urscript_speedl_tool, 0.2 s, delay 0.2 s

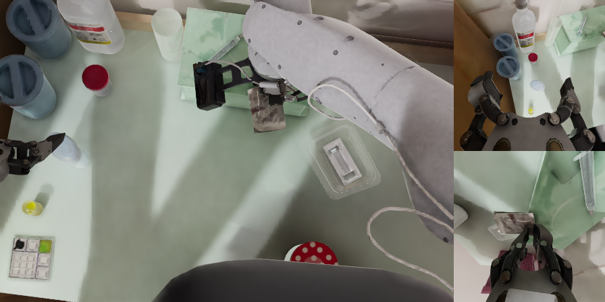R 72 897 281, 0 100 0, -12 0 99, 8. L -301 805 207, 29 58 76, 93 3 -38, 121. Camera 1040, 0 98 19, 100 0 0

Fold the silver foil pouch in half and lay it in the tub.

speedl(in_tool([-0.005, 0.000, -0.006, -0.01, -0.02, 0.00]), a=5) # right
rq_move(255) # right
speedl(in_tool([0.000, 0.000, 0.000, 0.00, 0.00, 0.00]), a=5) # left
rq_move(0) # left
